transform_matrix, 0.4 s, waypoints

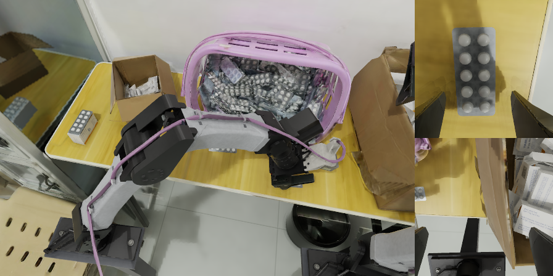R 276 -359 313, 47 -2 -88, -3 -100 0, 87. L 219 -155 30, 1 -52 -86, -100 -3 1, 57. Camera -121 17 716, 54 7 -84, 12 -99 0
right matrix: 0.881 -0.031 0.472 0.276 -0.025 -1.000 -0.019 -0.359 0.472 0.005 -0.881 0.313; gripper: 0.087
left matrix: 0.031 -0.999 0.011 0.219 -0.856 -0.032 -0.516 -0.155 0.516 0.006 -0.857 0.030; gripper: 0.057

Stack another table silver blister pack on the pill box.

right matrix: 0.880 -0.031 0.473 0.276 -0.024 -1.000 -0.019 -0.359 0.473 0.005 -0.881 0.313
left matrix: 0.052 -0.998 0.026 0.220 -0.860 -0.058 -0.507 -0.154 0.508 0.004 -0.861 0.010; gripper: 0.056
